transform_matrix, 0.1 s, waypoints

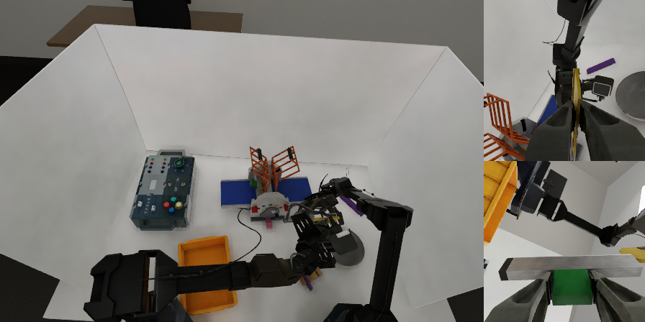R 321 -147 215, -67 74 10, -31 -40 86, 32. L 230 -169 350, 74 -56 -38, -67 -53 -52, 2. Camera -73 63 980, 62 1 -78, 5 -100 3
right matrix: -0.676 -0.314 -0.667 0.321 -0.544 -0.398 0.739 -0.147 -0.498 0.862 0.098 0.215; gripper: 0.032
left matrix: -0.095 -0.671 0.736 0.230 -0.634 -0.529 -0.564 -0.169 0.768 -0.520 -0.375 0.350; gripper: 0.002

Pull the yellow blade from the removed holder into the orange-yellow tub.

right matrix: -0.674 -0.310 -0.671 0.325 -0.549 -0.397 0.735 -0.151 -0.494 0.864 0.098 0.217; gripper: 0.000
left matrix: 0.064 -0.674 0.736 0.228 -0.658 -0.583 -0.477 -0.129 0.750 -0.454 -0.481 0.340; gripper: 0.000
